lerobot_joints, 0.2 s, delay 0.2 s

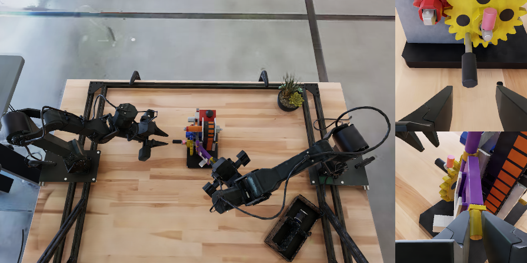R joints 23 107 72 -31 58 51, -16 -36 143, 70 52 -50, 66 -73 18, 8. L joints 30 80 16 31 26 16, 94 144 73, -1 -87 -50, -100 1 0, 29. Camera -300 14 1030, 41 1 -91, 1 -100 0
{"right_j1.pos": 22.7, "right_j2.pos": 107.4, "right_j3.pos": 71.8, "right_j4.pos": -30.8, "right_j5.pos": 57.9, "right_j6.pos": 51.2, "right_grip.pos": 10, "left_j1.pos": 30.1, "left_j2.pos": 80.1, "left_j3.pos": 15.5, "left_j4.pos": 31.2, "left_j5.pos": 26.0, "left_j6.pos": 16.1, "left_grip.pos": 36}

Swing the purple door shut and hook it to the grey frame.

{"right_j1.pos": 16.4, "right_j2.pos": 90.9, "right_j3.pos": 47.3, "right_j4.pos": 2.7, "right_j5.pos": 43.3, "right_j6.pos": 17.2, "right_grip.pos": 0, "left_j1.pos": 30.1, "left_j2.pos": 80.1, "left_j3.pos": 15.5, "left_j4.pos": 31.2, "left_j5.pos": 26.0, "left_j6.pos": 16.1, "left_grip.pos": 37}
